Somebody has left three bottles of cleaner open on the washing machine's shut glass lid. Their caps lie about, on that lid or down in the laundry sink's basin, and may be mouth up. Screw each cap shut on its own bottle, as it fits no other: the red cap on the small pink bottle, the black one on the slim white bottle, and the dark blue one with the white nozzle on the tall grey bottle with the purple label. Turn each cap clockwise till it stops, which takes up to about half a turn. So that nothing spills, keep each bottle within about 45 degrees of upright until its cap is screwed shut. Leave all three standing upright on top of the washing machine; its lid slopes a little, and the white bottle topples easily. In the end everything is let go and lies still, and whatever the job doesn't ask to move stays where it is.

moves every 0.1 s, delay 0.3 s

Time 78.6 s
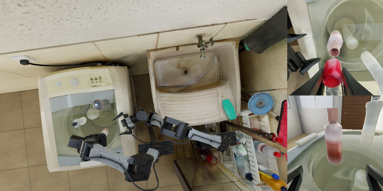C588 R458812208410504456456497590096 L440781200501600504401502490028

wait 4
R495501497
R490500494
R477501487
R468503481
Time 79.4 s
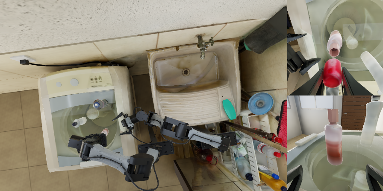C588 R458811208410503456456496590096 L440781200501600505401502490028

R464508480499501496500
R465514482498501494500
R470518488498502493500
R474520494498502493500
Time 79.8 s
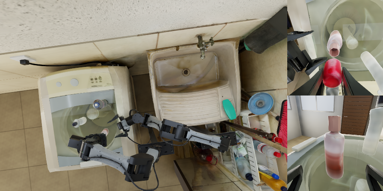C588 R448808202411499455455493589096 L440781200501600505401502490028

R483520498498503493500
R489517500498502494500
R495513501498502494500
R497508501499501496500
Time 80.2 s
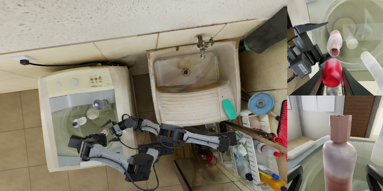C588 R439811197411500455455493589096 L440781200501600505401502490028

R498505502499501496500
R499503501
R499503501
R499502501
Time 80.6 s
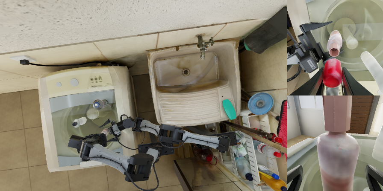C588 R438813197410502456456495590096 L440781200501600505401502490028

hold
hold
hold
R499497500
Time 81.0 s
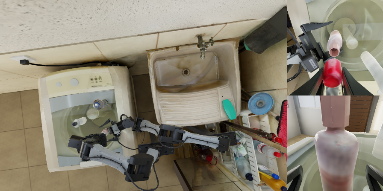C588 R438814197410504456456497590096 L440781200501600505401502490028

R499497500
R499496500
R499496500
R500497500
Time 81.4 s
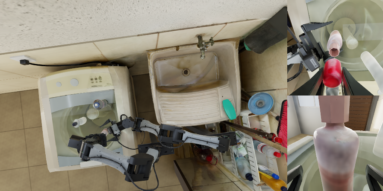C588 R438815197410505456456497590096 L440781200501600504401502490028

R500497500
R500497500
R500497500
R500497500
R500497500
R500497500
R500498500
R500498500
R500498500
R500498500
R500498500
R500498500500500501460
R500498500500500501460
R500498500500500501460
R500499500500500500460
R500500500500500500460
R500500500500499500460
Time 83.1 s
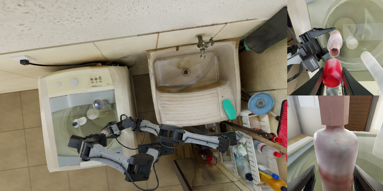C588 R438814197410504456456497590048 L440781200501600504401502490028

R500500500500499500460
R500500500500500500460
hold
hold
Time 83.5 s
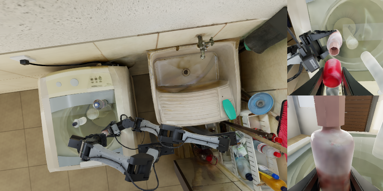C588 R438814197410504457456497590041 L440781200501600504401502490028

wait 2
L500502499
L500505498
L500513497
L500520495
L501524495
L500525495
L498525497
L498527498
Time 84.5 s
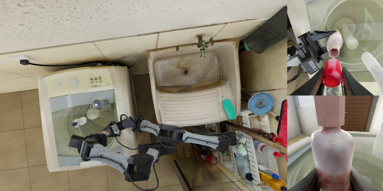C588 R438814197410504457456497590041 L441783199502600504401502490028

L498532499
L499536499
L499537499
L500536500
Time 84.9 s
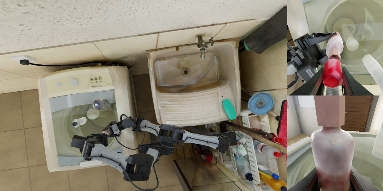C588 R438814197410504457456497590041 L441788199500600505400500490028

L501529500499505498490
L501522500499509499490
L502517499499527500490
L502515499499543501490
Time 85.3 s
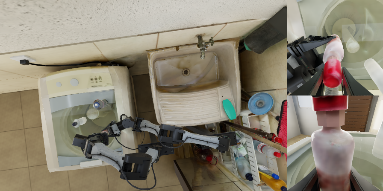C588 R438814197410504457457497590041 L440794199500600505400500491028

L502515499499559501490
L502514500499569502490
L502514500499574502490
L500500500500500500490
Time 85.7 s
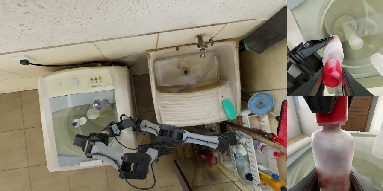C588 R438814197410504457457497590041 L440795199500600505404498529028

R502500499499498499461 L500500500500500500490
R502501498499497499462 L500500500500495500490
R501501499500498499462
R500500500500499500462
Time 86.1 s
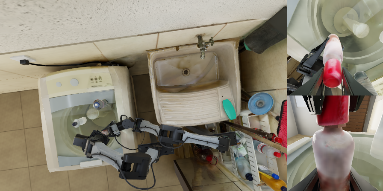C588 R437814197409504458458496591039 L440795199500600506413497549028

L498503500500504501490
L498506501500508501490
L498505501500518502490
L498505501500527503490
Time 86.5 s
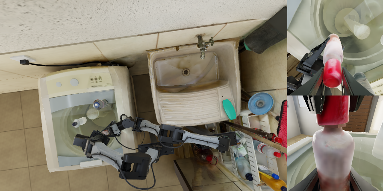C588 R438814197410504456456496590039 L441795199500600505414498550028

L498505500500537503490
L500500500500500500490
R501501497 L500500500500500500490
R502500496
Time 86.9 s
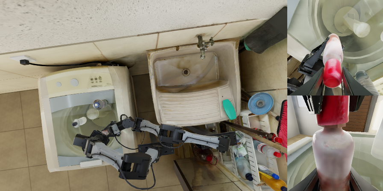C588 R437814198409504459458495591039 L441795200500600507421496561028

hold
hold
hold
L499500501500495499490
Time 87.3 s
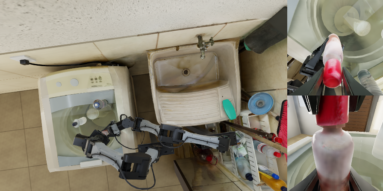C588 R438814197410504456456496590038 L441795199500600506420497559028

L499500501499489498490
L499501501498482495490
L498502500496475494490
R500502501 L498509500497478494490
L499518501497484495490
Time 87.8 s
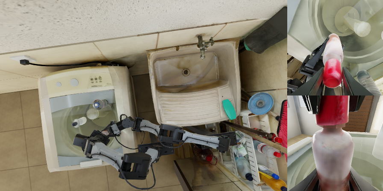C588 R438814197410504456456496590038 L441794199501600505416498554028

L499522501498490497490
L499522501498494498490
L500519501498496498490
L500517501499497498490
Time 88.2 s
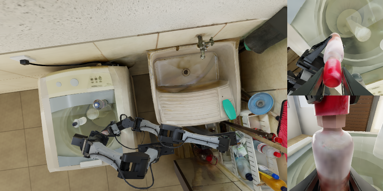C588 R438814197410504456456498590038 L441795199504600504408502539028

L500516501499498498490
L500516501
L500516500
L500516500
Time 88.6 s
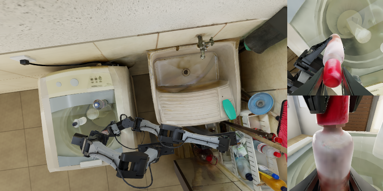C588 R438814197410504456456497590038 L440795199504600504407502538028

L501516500
L501516501
L501516501497501499490
L502517500496503499490
L503517500494505499490
L504518500494507499490
L504518500495505498490
L504518499496504498490
L504518499497502497490
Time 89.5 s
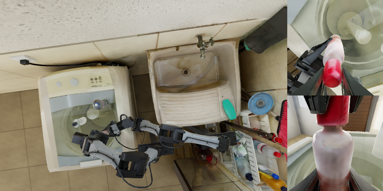C588 R438814197410504457456497590038 L440795199503600500409503540028

L504518499497502497490
L504518499497502497490
L503518499497502498490
L503517500497502498490
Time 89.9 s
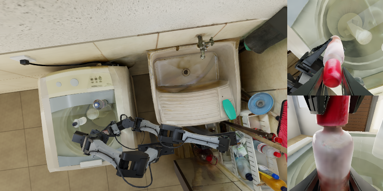C588 R438814197410504457457498590038 L440795199503600499409503542028

L503518499497501498490
L503518499498505498490
L503518499499508498490
L504517499499514498490
L504517499499519498490
L504517499499522498490
L504517499499524498490
L504516499499525498490
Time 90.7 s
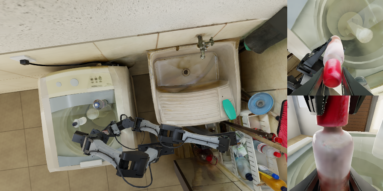C588 R438814197410504457457497590038 L440796199503600499414503551028

L504516499499525498490
L504515499499531498490
L504515499500536498490
L504515499500543498490
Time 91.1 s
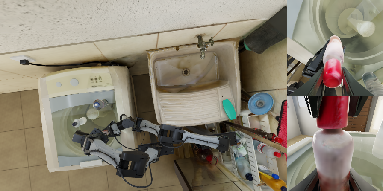C588 R438814197410504457457497590038 L441796199503600499427503568028

L504515499500548498490
L504515499500552498490
L504515499500554498490
L504515499500555498490
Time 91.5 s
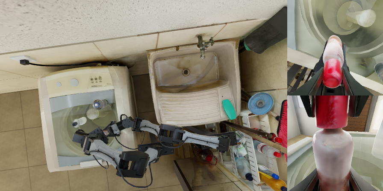C588 R438814197410504457457497590038 L441796199502600499456502590028

L503516499500556498490
L504516499500557498490
L504516499499559498490
L500500500500500500490
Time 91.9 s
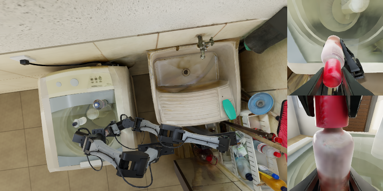C588 R438814198410504457457497590038 L441796199502600500501500600027

R500500498 L500500500500500500490
R500500497
R499500498 L497501500
R499500497 L497501500
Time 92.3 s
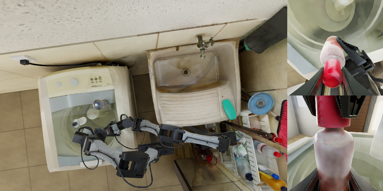C588 R438814198410504457456495590038 L441796199502600501525499597027

R499500498 L497501500
R499501497 L497503500499504501490
R499500498 L497506500499508501490
R499500498 L497506500500520502490
R499500498 L497506500500531502490
R500500497 L498505499500540501490
R501500496498498498490 L500500500500500500490
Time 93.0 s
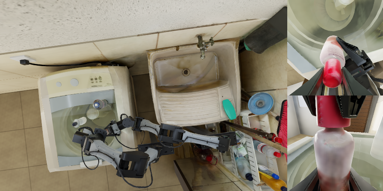C588 R438814198410504458457495590038 L441796200502600501527498596027

R501501496498497498490 L500500500500500500490
R502501496498497498490
R500501499
L499500502
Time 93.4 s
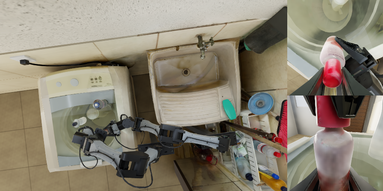C588 R438814198409503458458496590037 L440796199502600501537498593027

L499500502
L498500502
L498500502501501501514
L498500502501501501511
